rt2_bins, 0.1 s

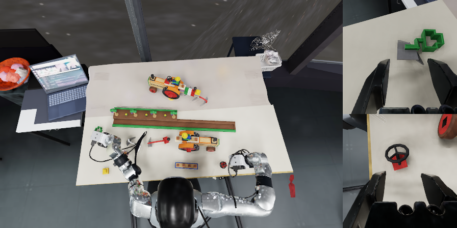R 172 -296 73, 2 46 -89, 100 1 3, 47. L 327 423 56, 29 70 -65, 94 -35 3, 48. Camera 77 4 1031, 37 1 -93, -3 -100 -2

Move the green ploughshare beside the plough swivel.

0 128 127 127 124 129 139 109 128 128 128 128 128 128 106
